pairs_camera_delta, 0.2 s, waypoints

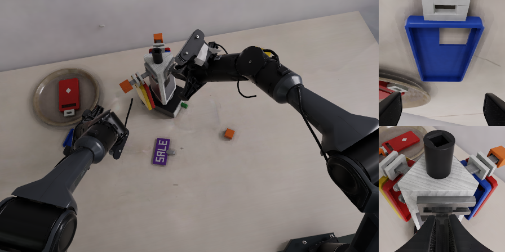R -27 -137 690, -70 -9 71, 45 -83 34, 12. L -305 30 753, -61 11 78, -31 88 -37, 79. Camera 764, 0 -38 -92

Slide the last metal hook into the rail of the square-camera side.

R: position x=+0 y=+0 z=+0 grip=-12 | L: position x=+0 y=+0 z=+0 rotation rx=+0.0 ry=-0.1 rz=-0.3 grip=+1
